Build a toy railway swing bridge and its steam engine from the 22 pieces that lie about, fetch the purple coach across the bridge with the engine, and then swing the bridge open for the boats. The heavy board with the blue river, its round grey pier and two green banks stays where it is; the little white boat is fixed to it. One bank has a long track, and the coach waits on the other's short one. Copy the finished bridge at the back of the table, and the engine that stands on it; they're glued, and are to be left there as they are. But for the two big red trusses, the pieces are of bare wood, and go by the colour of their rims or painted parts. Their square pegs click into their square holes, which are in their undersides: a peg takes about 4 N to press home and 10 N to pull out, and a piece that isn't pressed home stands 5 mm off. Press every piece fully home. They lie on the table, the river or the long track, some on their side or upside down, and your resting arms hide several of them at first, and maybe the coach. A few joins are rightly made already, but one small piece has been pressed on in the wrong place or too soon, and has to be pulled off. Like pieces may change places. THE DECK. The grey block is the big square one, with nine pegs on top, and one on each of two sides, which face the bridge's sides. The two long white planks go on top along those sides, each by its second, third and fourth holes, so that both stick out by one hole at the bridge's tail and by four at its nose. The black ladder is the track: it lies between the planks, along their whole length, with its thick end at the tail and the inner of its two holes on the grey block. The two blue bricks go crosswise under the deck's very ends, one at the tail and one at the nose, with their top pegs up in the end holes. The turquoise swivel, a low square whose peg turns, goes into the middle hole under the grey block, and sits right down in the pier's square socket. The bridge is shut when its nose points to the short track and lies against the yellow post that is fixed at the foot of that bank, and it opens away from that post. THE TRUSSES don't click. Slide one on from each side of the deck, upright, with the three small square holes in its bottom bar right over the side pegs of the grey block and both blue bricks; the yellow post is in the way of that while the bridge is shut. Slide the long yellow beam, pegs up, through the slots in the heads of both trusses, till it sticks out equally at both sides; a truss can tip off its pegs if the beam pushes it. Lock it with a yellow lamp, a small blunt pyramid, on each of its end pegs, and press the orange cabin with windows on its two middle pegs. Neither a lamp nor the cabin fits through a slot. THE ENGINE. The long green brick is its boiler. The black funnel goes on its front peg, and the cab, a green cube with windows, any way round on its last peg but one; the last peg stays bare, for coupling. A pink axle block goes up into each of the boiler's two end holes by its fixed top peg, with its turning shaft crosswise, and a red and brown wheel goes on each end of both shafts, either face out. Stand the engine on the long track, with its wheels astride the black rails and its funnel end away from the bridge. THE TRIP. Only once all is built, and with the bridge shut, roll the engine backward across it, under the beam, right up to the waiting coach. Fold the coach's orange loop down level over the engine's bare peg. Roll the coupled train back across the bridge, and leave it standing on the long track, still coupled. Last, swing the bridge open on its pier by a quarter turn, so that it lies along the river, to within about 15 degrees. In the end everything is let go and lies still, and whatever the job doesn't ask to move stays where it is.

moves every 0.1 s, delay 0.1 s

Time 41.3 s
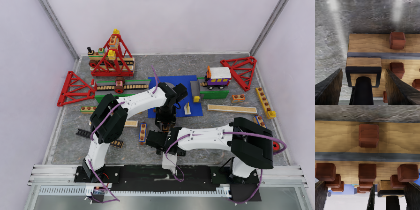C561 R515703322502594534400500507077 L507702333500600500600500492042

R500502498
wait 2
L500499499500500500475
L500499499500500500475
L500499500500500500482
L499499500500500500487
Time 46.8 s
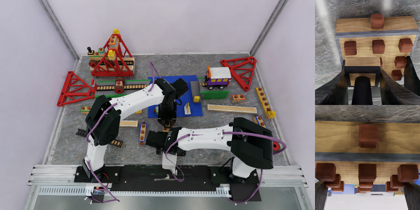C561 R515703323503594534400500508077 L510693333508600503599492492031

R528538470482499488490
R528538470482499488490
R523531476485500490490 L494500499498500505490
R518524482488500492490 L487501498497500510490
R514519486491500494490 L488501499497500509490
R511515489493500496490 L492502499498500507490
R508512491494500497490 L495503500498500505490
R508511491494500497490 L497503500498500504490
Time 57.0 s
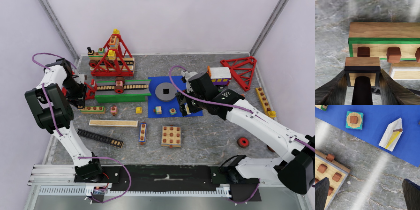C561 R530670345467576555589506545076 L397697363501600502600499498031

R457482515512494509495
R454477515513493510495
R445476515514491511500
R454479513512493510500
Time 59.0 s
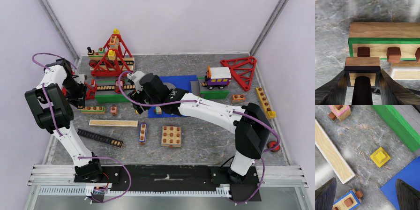C561 R474668351432557547562509578061 L397697363501600502600499498031

R452475501510488512500
R451476501510488512500
R442473502511486513500
R452476500510488512500
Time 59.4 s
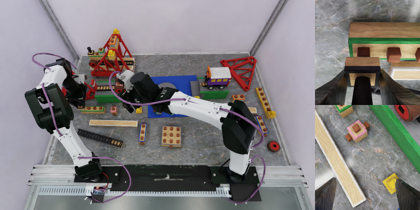C561 R462667352425551542554510584061 L397697363501600502600499498031

R453477497510488511500
R451476497510487512500
R445472500511487513500
R453475498510488512500
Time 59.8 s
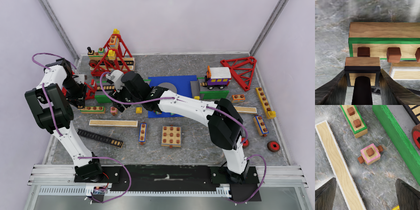C561 R450666353419546536545510589061 L397697363501600502600499498031

R460481496509489511500
R465483495509490510500
R466482497509491511500
R468482496509492511500
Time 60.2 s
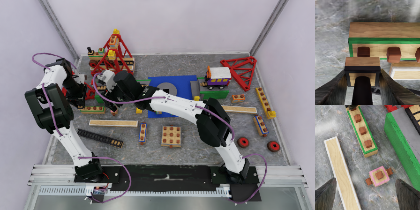C561 R441667353415542531538509592061 L397697363501600502600499498031

R471481495508492510500
R474479495508493510500
R475477496508494510500
R478479495508494509500
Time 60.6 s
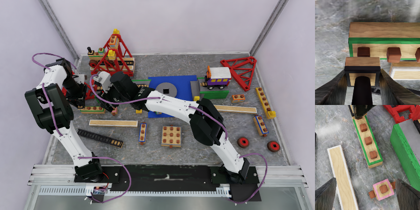C561 R436669354413540527534509594061 L397697363501600502600499498031

R478480495508494509500
R478481495508494509500
R480480495507495509500
R483479496507496509500
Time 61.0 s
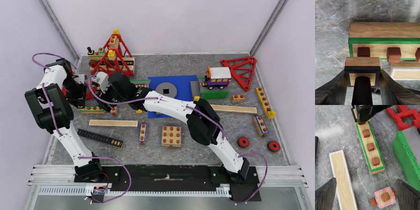C561 R433669354411538526531508595061 L397697363501600502600499498031

R485478495507496508500
R486477495507497508500
R487477495507497508500
R487479495507497508500
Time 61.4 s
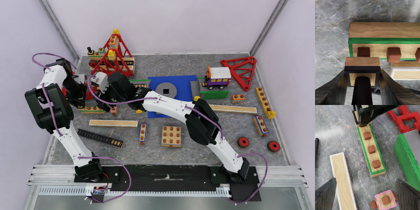C561 R432669354411537525530508595061 L397697363501600502600499498031

R489480496506497507500
R492483498505498506500
R496488501503499504500
R499493503
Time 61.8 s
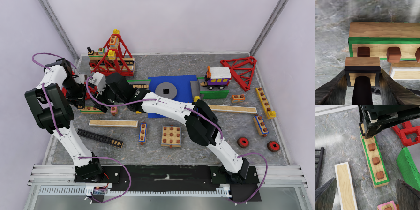C561 R429665352408532524527505596061 L397697363501600502600499498031

R500497502
R501499502
R501501502
R502502501
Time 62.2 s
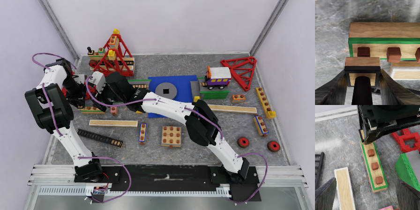C561 R428664352408530524526504596061 L397697363501600502600499498031

R502502501
R502502501
R501502501
R501502500
R501502500
R501502500
R501502500
R501502499
R501502500
R501502500
R501502500
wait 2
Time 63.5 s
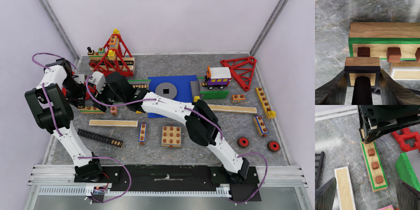C561 R428664352408530524526504596061 L397697363501600502600499498031

hold
L502503500499501501490
L503505501
L502505501
L502507500
L502508500
L502510500
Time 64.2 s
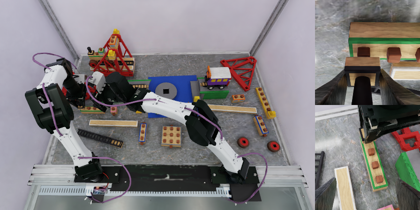C561 R428664352408530524526504596061 L397697363500600502600500498031

L502511500
L502511499
L502511498
L503511497
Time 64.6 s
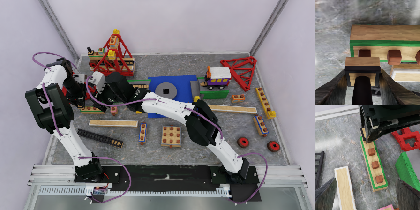C561 R428664352408530524526504596061 L397697364500600503600500497031

L503511497
L503511496
L502509496
L501507497
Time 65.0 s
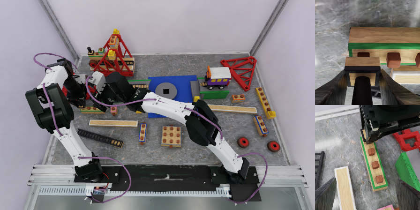C561 R428664352408530524526504596061 L397698364500600503600500497031

L501505498
L501503499
L500502499
hold
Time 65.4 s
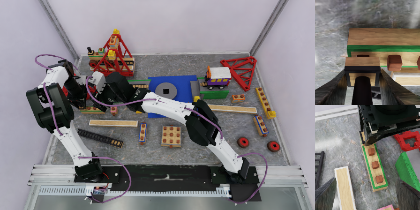C561 R428664352408530524526504596061 L397700363500600501600500497031

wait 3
L500502500
L500504500
L501507499
L501509499499500499490
L501511498
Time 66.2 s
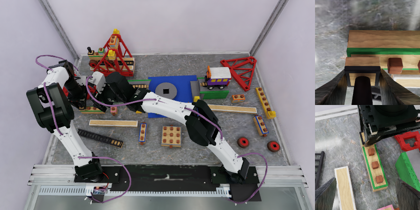C561 R428664352408530524526504596061 L397701363500600501600500497031

L502513497497500499490
L502515496497500498490
L502513496497500498490
L502511496497500498490
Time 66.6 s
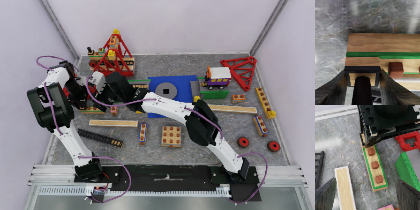C561 R428664352408530524526504596061 L397702363500600501600500498031

L502511496497500498490
L503511496497500498490
L502511496497500498490
L502511496497500498490
L502511496497500498490
L502511496497500498490
R513506503501501494500 L501506498499500499508
R527512507503501489500 L500501500500500500500
R534516508503501486500 L499498502
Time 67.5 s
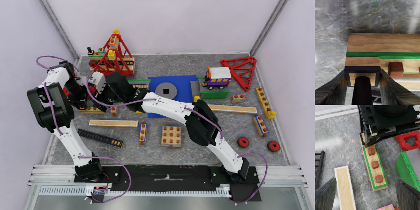C561 R429666352408532524526504596061 L397702363500600501600500498031

R543511510505500483500 L499499501501500500514
R547497510507499484500 L499499501501500500507
R541488507508498487500 L499499501
R543489505508497486500 L500493501
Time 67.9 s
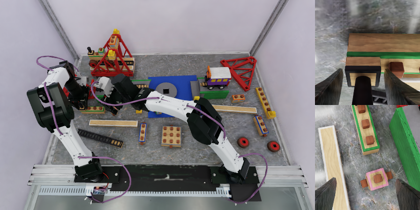C561 R440677354416548523526500596061 L397702363500600501600500498040

R544496504507496484500 L500488501
R543502504505497484500 L500485501
R546507504504496482500 L499474502
R548507504504495482500 L498464502
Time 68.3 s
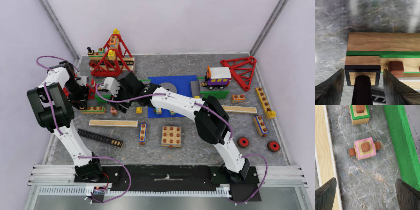C561 R450679355422559522523493597061 L397701363500600500600500498039

R546505503504495483500 L498460503
R548504503503494483495 L499468501
R549503503502493483495 L501477498
R547503502502493484500 L501483497
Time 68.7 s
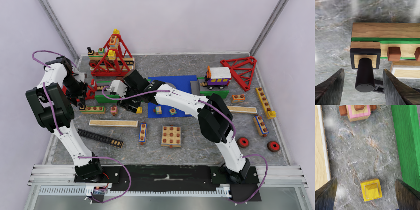C561 R462685356432571519517490598058 L397695364500600501600500498039

R549505501500492484500 L501484499
R551506500499490483500 L500484500
R548505499498490484500 L500484501
R549506498497489485500 L499485502503500501500
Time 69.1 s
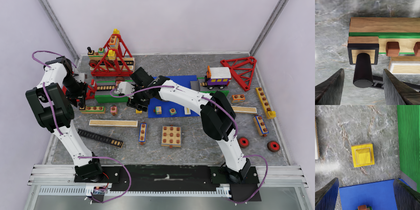C561 R475690359443581515510489599056 L397695363501600499600499498039

R548506497496489486500 L499486503503500501500
R545507496495488487500 L499491502
R535504494496490489500 L500497500
R530504492495491491500 L501502499
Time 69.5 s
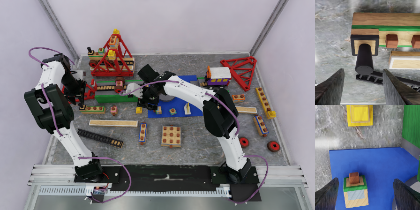C561 R488693360454588508501491600056 L397691364500600502600501498039

R526504492495491492500 L500503499
R525504493495492493500 L500503500
R523505494495493494500 L500503500
R521505495495494494500 L500503500
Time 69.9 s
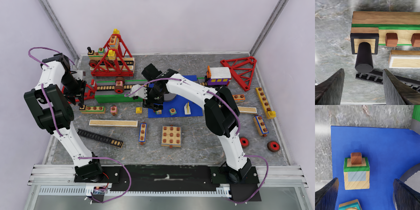C561 R494695360459591503495494600056 L397690364500600502600501498039

R518505494495495495500 L500503500
R516506493495495495500 L500503500
R514506493495495495500 L500503500
R515507493495496495500 L500503500
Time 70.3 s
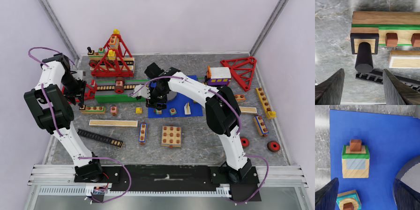C561 R498695361462592501491495600056 L397690364500600502600501498039

R514507493494496495500 L500503500
R511507494495497496500 L500503500
R509506493495497496500 L500503500
R507505494496498497500 L500503500
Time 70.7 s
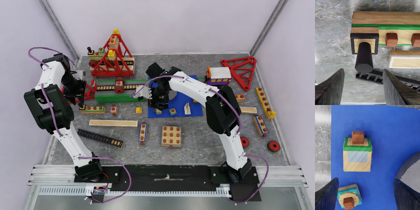C561 R500696360464593499490497599056 L397690364500600502600501498039

R506504494496498498500 L500503500
R505504494496498498500 L500503500
R505504495496498498500 L500503500
R503502496497499498500 L500502499
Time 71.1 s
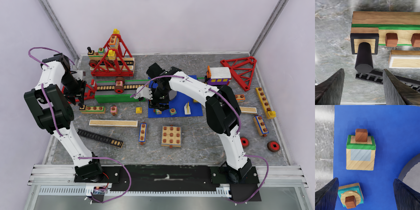C561 R501697359465594497488499599056 L397691364500600502600500498039

hold
R499496501
R498496502
R498498501
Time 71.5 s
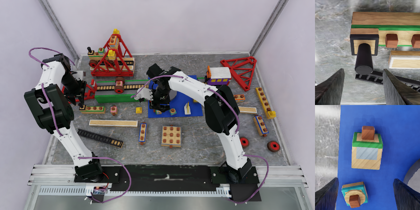C561 R502698359467594494488501599056 L397691364500600502600500498039

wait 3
R497507499501502501500
R494514498501503501500
R493519497501505501500
R495517497500505501500
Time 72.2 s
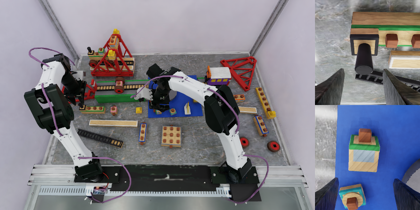C561 R501699359466594496488500599056 L397691364500600502600500498039

R495516497500504500500
R494515497
R495517496
R496520494
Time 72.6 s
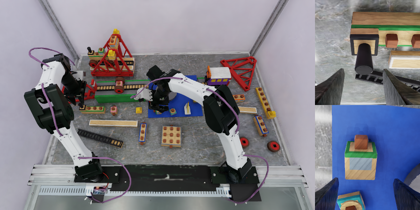C561 R500701360464593497491499600056 L397691364500600502600500498039

R497521494
R498521494
R498519495
R499516494
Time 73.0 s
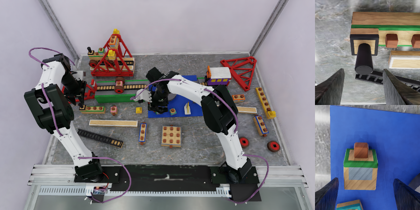C561 R500704360464593497491499600056 L397691364500600502600500498039

R499513495
R500511494
R500511494
R500511494
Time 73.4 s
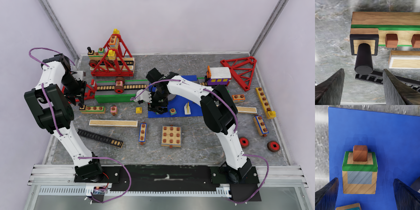C561 R499705360464593497491499600056 L397691364500600502600500498039

R500511494
R500509494
R501506497
R501503500
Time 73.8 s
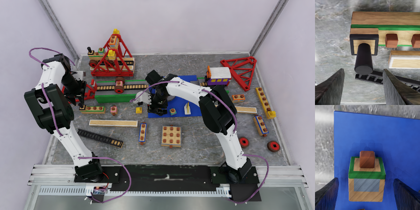C561 R499707358465594496491501600056 L397691364500600501600500498039

R502500502
R501500502
hold
hold
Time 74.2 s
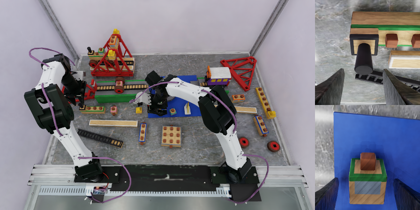C561 R499708358465594497492500600056 L397691364500600501600500498039

R501499500500500500461
R501499500500500500461
R501499500500500500473
R501499500500500501487
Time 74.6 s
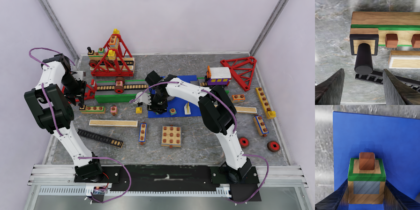C561 R499708358466594497492500600031 L397691364500600501600500498039

R501499500500500501487
R500499500500500501487
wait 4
R500485501 L505488500501500499500
R500471501 L509476500502499498500
R502457504500503505490 L522470501506498495500
R504444508500506510490 L534464504511496492500
R504442509501507513490 L538465507513496492500
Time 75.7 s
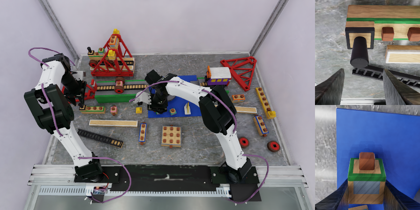C561 R500706358466594496493502600031 L399689363502600501600498499039

R504434511501508517490 L544466505513496489504
R502432510502507519490 L545472503512495487500
R501434506501507520490 L548476502511495485500
R499448502500504516490 L536482502508496488500
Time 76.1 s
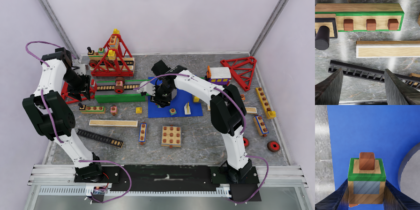C561 R502693362456590500501500600031 L411680363509599512600491501042

R499450501500504516490 L537479505509496488506
R500450501500504516490 L538477507510496487506
R501444503500505518490 L545475507511496485500
R501450503501504515490 L536478507510497488500
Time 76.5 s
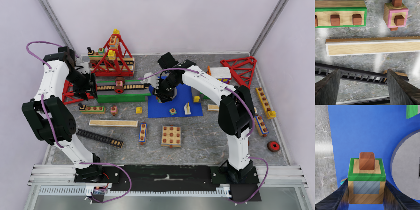C561 R503684363446584502507501600031 L421676363519597518598481503047

R501446503502503516490 L537476508510498486505
R500444503502503517490 L538476509510498485505
R500437504503503519490 L545475509510498483500
R500443504504502517490 L537478508509499486500
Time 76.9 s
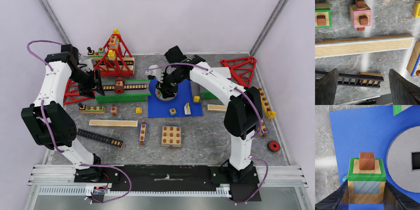C561 R505675365439579504512504599031 L431670363528593524595470504051

R500437505505502518490 L539475508509499485505
R498434506506501519490 L540474508508499484505
R499429507506502520490 L545472508508500482500
R499438506506501517490 L537476507507500485500
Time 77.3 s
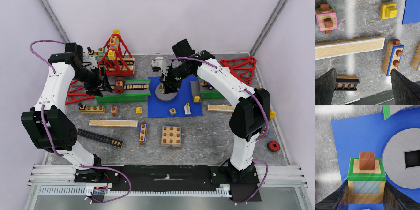C561 R507666366431572507516505599031 L442666363538588528591459503055

R497449502506500514490 L539474507507501484500
R495461498505498510490 L540473507506501483500
R494468498505498508490 L546470507506502481500
R495470499505498507490 L538473506506502484500
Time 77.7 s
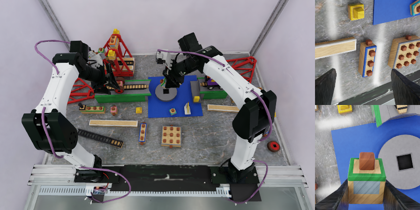C561 R508660368426567510518506598031 L452661364549582529586448502055

R495470499505498507490 L538470506506503483500
R496472499505499506490 L539467507506503482500
R498479498504499505490 L546463507506504480500
R499488499502500503490 L538467507507504484500
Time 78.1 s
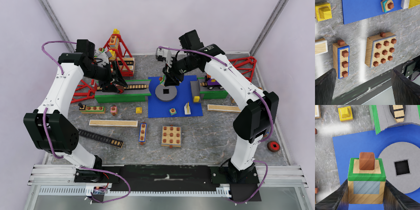C561 R507654368423563511516504599031 L462657363559576528578438502055

R499497501 L539464508507504483500
R499504503 L539461509506504482500
R500506503 L545456509506506480500
R500506503 L538460509506506483500
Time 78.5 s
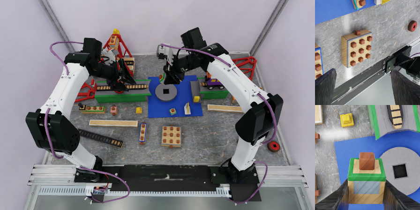C561 R506650367421560511516502599031 L473653363569568526570429500055

R500506503 L540465510505506483500
R500506503 L538473511503506484500
R500506503 L539477511502506485500
R500506502 L536477511502506486500
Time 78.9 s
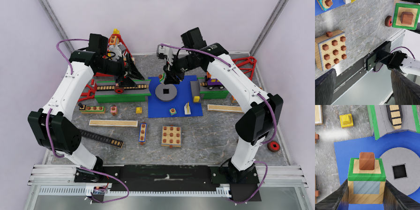C561 R506650367421560512516502599031 L483646363577559523561421498055

R500506502 L530482512504504489500
R500506502 L523486513505503491500
R501504502 L520490513506502493500
R501503501 L518493512505502494500
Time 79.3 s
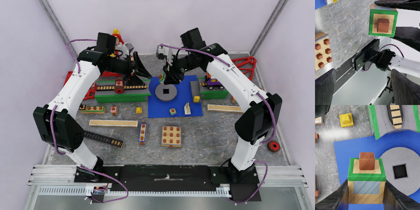C561 R506651367421561511516503599031 L490645364581555520556417497055

L517496511504502495500
L515499510504502496500
L514501510503502496500
L513502510503501497500
